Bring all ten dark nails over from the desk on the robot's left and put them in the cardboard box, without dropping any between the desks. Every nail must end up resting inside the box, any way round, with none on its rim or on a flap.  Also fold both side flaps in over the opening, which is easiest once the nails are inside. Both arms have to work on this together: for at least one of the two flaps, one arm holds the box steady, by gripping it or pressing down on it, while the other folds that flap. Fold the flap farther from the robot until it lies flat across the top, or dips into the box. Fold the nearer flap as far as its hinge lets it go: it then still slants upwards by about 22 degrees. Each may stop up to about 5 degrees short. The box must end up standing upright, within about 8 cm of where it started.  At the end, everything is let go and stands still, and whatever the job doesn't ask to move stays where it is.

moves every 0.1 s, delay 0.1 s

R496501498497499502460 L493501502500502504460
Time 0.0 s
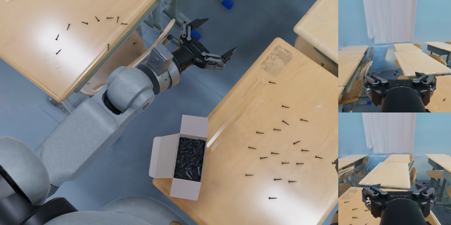C573 R618710295553526581583503445102e525703162 L534707368573526564566499425102e415702258

R491502496494498504460 L486503504499504508460
R483500493493498505460e517494483 L472502511500505511460e466485531
R476501491492497506460e518492478 L462503513500506512460e457478534
R466504488489496506460 L450506517500506515460
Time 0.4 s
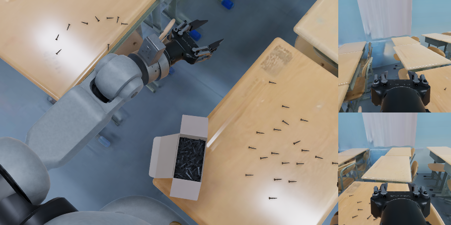C573 R613712292549537579584504446055e530701158 L526709371573535558561505421056e406698266

R462503485489496507472 L446507518499506516464
R459503485489495508487e598451446 L444506520499507516479
R459507482485494507500e600445462 L444508519499508517491e452449536
R458506483485494507500e583450485 L442510521499507519500e454441538
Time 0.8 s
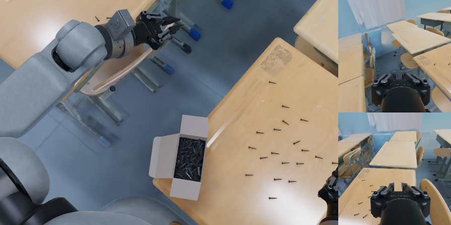C573 R599715286539555574585508448021e552690144 L505712377569553550549517415015e388684279

R459503484486494507500 L442511520499508520500
R461503485487494508500 L442511520498508520500
R461502486487494508500e548471515 L441510521499508520500
R464502485487495508500e543476520 L441509522499508520500e483442526
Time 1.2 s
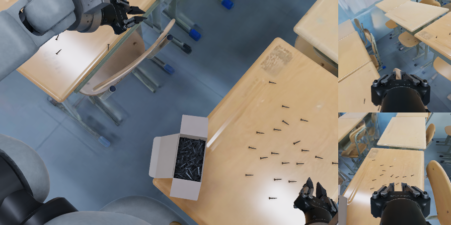C573 R581719278525574562588509453020e577675143 L482715384557572540531526409014e374660292

R464502486487495508500 L441510521498508520500e489446524
R464503486488495508500 L441509521498508519500
R462503488489495508500e518498525 L440509521499507519500
R466503488489496508500e517499526 L441509521499507519500
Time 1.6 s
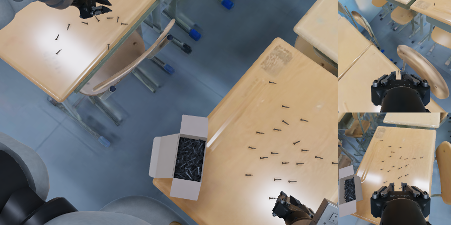C573 R563722269509589544589513457020e589670153 L455719393536588531509531405014e370640302

R469503490489496508500 L442508520498507518500
R476502492490497507500 L444508520499507517500
R481502495492497506500e516493524 L447508519499506516500
R489501497493498505500e520485521 L457506514498505514500
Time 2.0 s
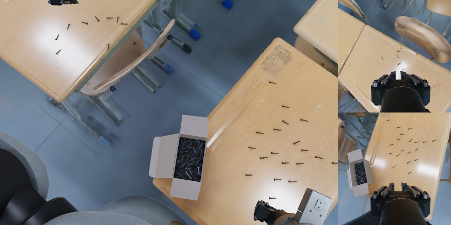C573 R552724265497595532590516459020e594671162 L435722399519594527492529405014e371633307

R496501498493498504500 L465504512499505513500
R502501500496499501500 L476503508499505512500
R502500502e511486506 L485503504499504510500
Re510486503 L493502502499503506500
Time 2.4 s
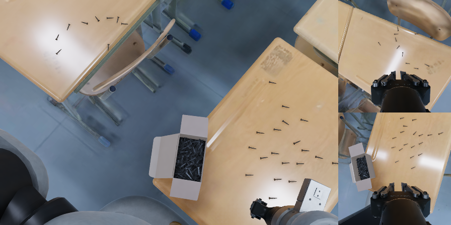C573 R550724264492597524590518460020e599667168 L423723404503597525480525405014e374628312

R504500500 L496502499
L498501499
L498501499
hold
